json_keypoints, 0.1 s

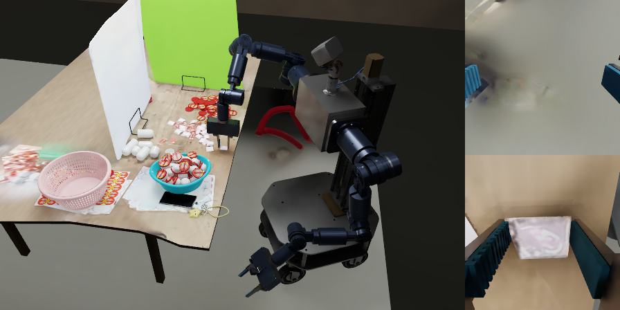R 489 -234 27, 0 0 -100, -89 45 0, 43. L 567 424 -198, 73 2 -69, 2 -100 -1, 92. Base. Head -52 41. Camera 844 1225 1266, -20 -73 -66, -96 27 0
{"right": {"points": [488.9, -233.8, 147.5, 516.8, -248.4, 27.5, 460.6, -219.9, 27.5]}, "left": {"points": [480.0, 421.7, -115.7, 568.0, 367.7, -198.5, 566.2, 479.5, -197.8]}, "base": [0.0, 0.0, 0.000], "head": [-0.899, 0.719]}

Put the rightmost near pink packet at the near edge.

{"right": {"points": [489.8, -233.9, 145.4, 515.8, -247.1, 25.4, 464.1, -220.9, 25.3]}, "left": {"points": [479.9, 421.7, -115.8, 567.9, 367.8, -198.7, 566.2, 479.5, -197.9]}, "head": [-0.898, 0.719]}
